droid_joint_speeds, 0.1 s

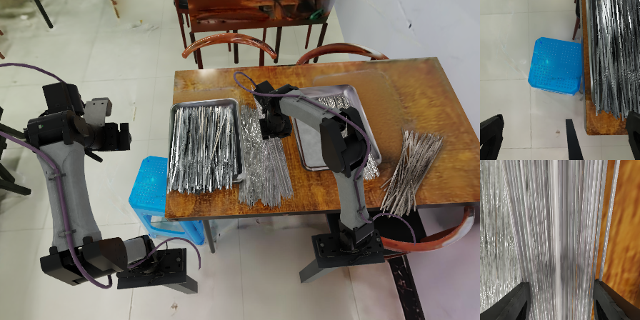R joints 27 123 98 -60 4 24, 391 -126 78, 11 -3 -99, 5 -100 3, 45. L joints 12 74 91 -80 7 12, 273 347 320, 48 -2 -88, -4 -100 0, 90. Camera -168 30 956, 48 -3 -88, -9 -100 -2

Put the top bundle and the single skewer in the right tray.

[-0.31, 0.01, 0.20, -0.04, -0.05, -0.24, 1.00, 0.00, 0.00, 0.00, 0.00, 0.00, 0.00, 0.00]
